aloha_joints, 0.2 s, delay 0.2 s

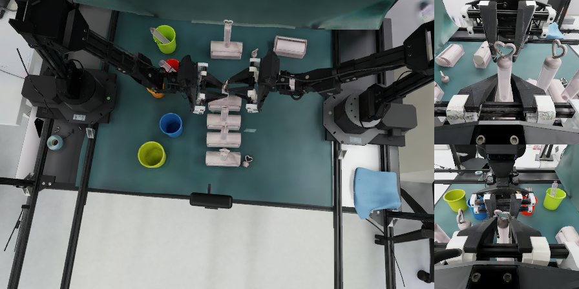R joints -1 -4 52 0 -33 -2, 11 -24 171, 2 96 -26, 100 -2 1, 20. L joints 2 12 48 0 -50 0, 12 -14 127, 2 -98 -19, -100 -2 0, 18. Camera -315 -9 901, 20 1 -98, 8 -100 1
[0.030, 0.217, 0.832, -0.001, -0.871, 0.004, 0.27, -0.016, -0.071, 0.908, 0.007, -0.568, -0.027, 0.30]

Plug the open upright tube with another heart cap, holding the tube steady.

[0.030, 0.217, 0.832, -0.001, -0.871, 0.004, 0.00, -0.010, -0.073, 0.912, 0.022, -0.570, -0.046, 0.55]
